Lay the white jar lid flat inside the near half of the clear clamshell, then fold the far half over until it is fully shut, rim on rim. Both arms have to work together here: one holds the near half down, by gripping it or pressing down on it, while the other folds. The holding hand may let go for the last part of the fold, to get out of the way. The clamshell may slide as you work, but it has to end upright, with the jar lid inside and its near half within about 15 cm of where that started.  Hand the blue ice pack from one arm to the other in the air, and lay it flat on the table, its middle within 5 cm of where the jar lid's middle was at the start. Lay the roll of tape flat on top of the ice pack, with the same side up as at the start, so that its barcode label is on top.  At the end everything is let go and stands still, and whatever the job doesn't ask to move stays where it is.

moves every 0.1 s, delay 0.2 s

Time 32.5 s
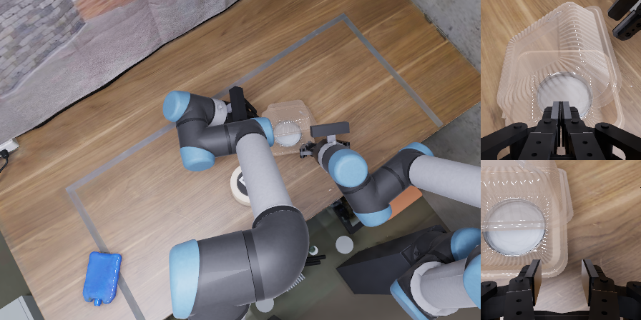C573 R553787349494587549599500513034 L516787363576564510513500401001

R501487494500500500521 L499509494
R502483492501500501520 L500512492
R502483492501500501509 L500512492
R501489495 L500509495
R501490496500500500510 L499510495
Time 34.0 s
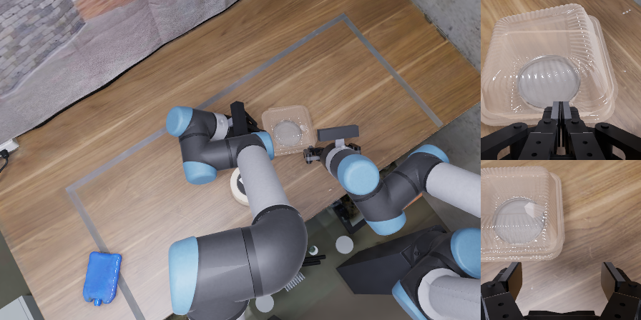C573 R555776342494587549599499513065 L517797358576564510513500401001

R500495499 L500509498
R500495499 L500509498
R501495499 L500508499
R500496499 L500508499
R500496499 L500507499
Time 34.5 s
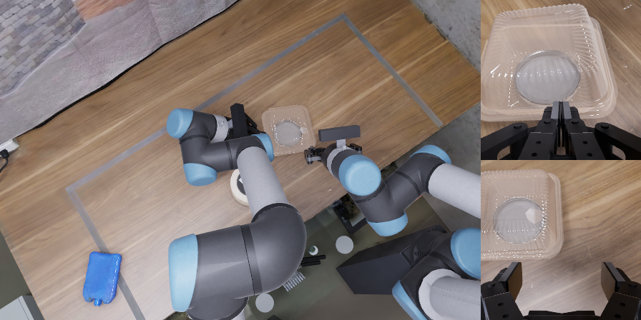C573 R556775342494587549599499513065 L517799358576564510513500401001

R500497499 L500507498
R500496499 L500507498
R500496499 L500507498
R500496499 L500507499
R500496499 L500507499
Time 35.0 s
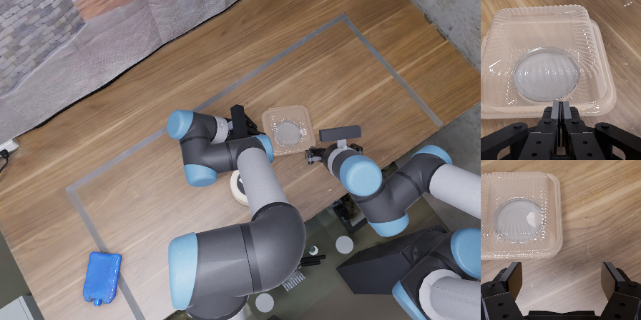C573 R556774341494587549599499513065 L517800357576564510513500401001

R500496499 L500507499
R500496499 L500507499
R500496499 L500507498
R500496499 L500507498
R500496499 L500507498
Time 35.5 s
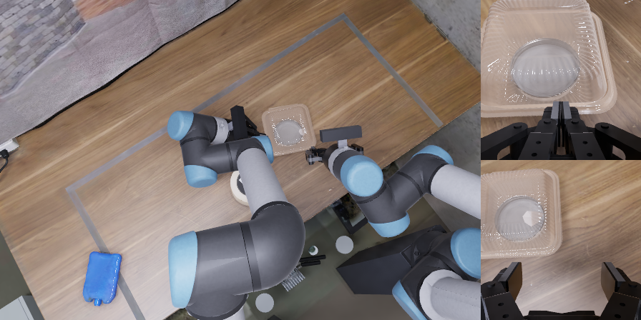C573 R556774341494587549599499513065 L517802357576564510513500401001

R500497500 L500506499
R500497500 L500505499
R500498500 L500504499
R499498500 L500504499
L500503499
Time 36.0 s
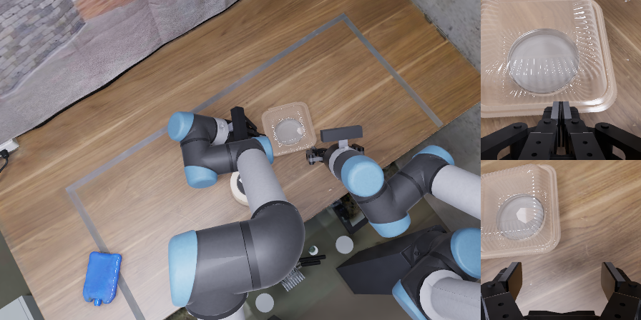C573 R556773341494587549599499513065 L517803357576564510513500401001

hold
hold
L497498500500500500514
L495495500
L492491499500500500512
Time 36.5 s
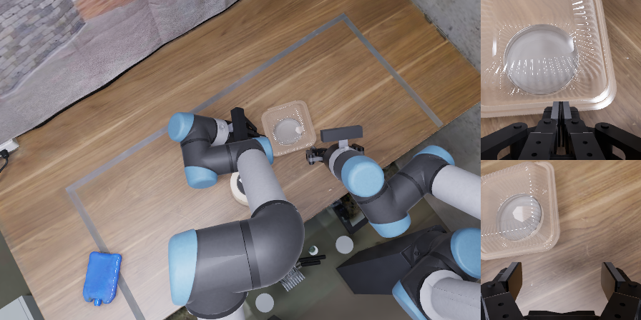C573 R556773341494587550599499513065 L517803357576564510513500401002

L491487500
L492485500501500500509
L495484501501500500510
L496484501501500500519
L496483502501500500510
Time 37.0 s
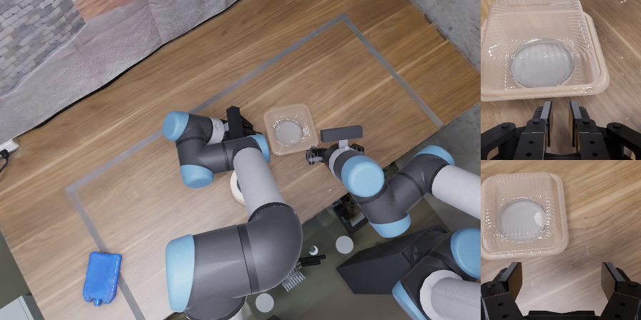C573 R556773341494587550599500513065 L514800356576564509513499401020

L496483502501500500519
L496483501501500500511
L496483501501500500520
L496483501501500501511
L496482502501500501519
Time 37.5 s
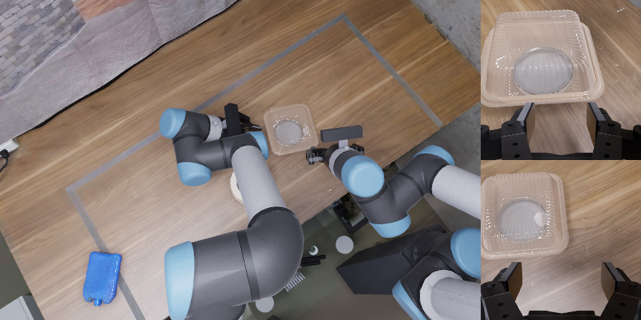C573 R556773341494586550599500513065 L513795356576564509513499401045

L496483501501500500510
L496483502501500500519
L496483501501500500510
L496482502501500500519
L496483501501500500510
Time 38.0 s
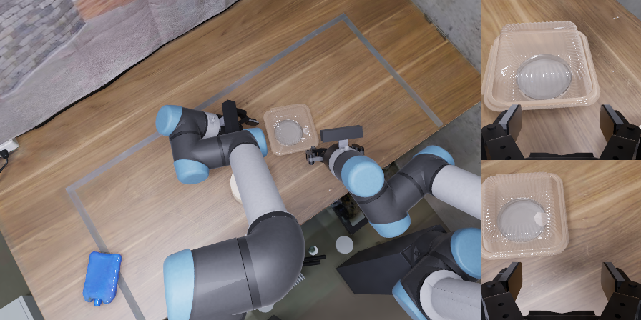C573 R556773341494586550599500513065 L512790356576564509513499401066

L497487502501500500509
L498491501
L499495502
L499495501
L499496501
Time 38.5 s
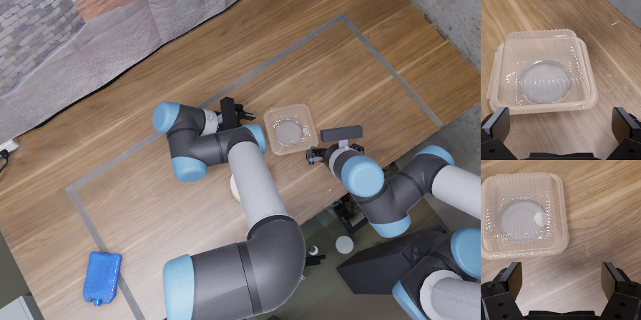C573 R556773341494586550599500513065 L511786356576564509513499401085

L499496501
L500497501
L500498501
hold
hold
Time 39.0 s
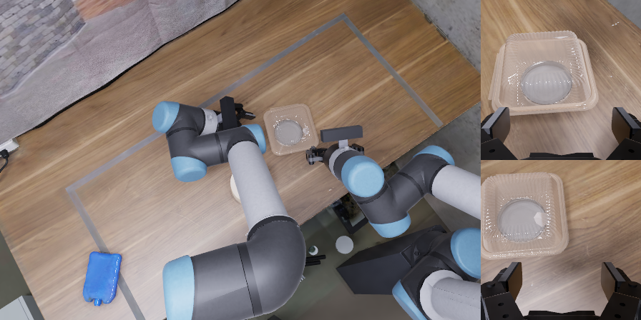C573 R556773341494586550599500513065 L511785356576564510513499401085

hold
L490501497499498502500
L462507486497493506500
L424515469494486512500
L387522447490479518500
L362525423487473522500
L406517442491481515500
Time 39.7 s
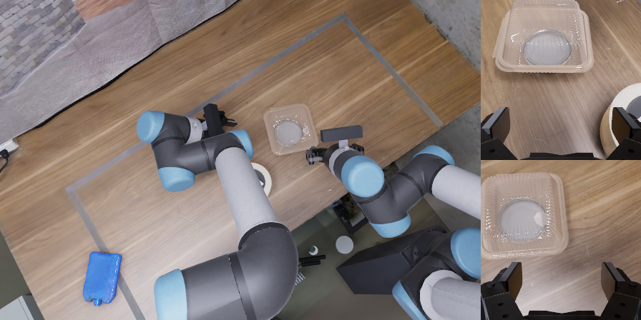C573 R556773341494586550599500513065 L493788349568572515524497403085

L402516426489478516500
L391516402486472519500
L405514411487475516500
L415510402487475515500
L418507385485473516500
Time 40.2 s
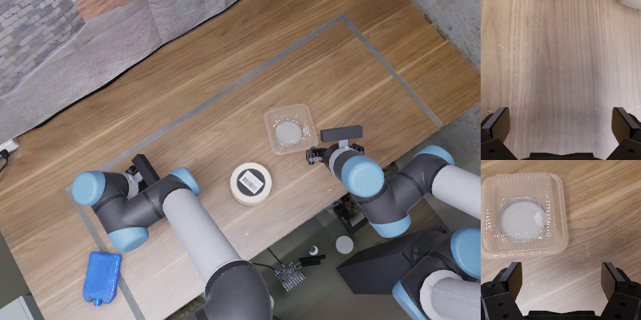C573 R556773341494586550599500513065 L446795318540589520557492418085

L429506398487476514500
L446503403488479512500
L456501403488479511500
L452500385486476513500
L474499426491484508500
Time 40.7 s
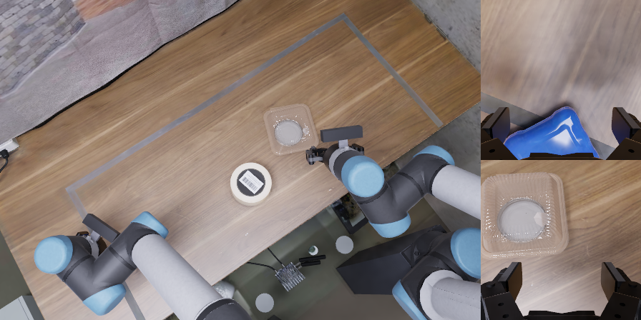C573 R556773341494586550599500513065 L413798277514598512583495445085

L490500467496493503500
L499501492
L501501499
hold
hold
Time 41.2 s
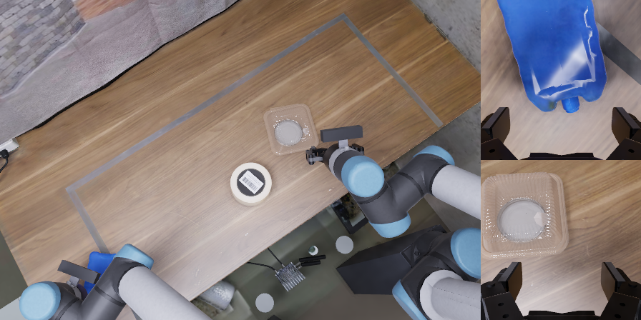C573 R556773341494586550599500513065 L400798246500600500594500466085

hold
L500505498
L500508496
L499513493
L499515492
L499514492
L499513493
L499513494
L499514495
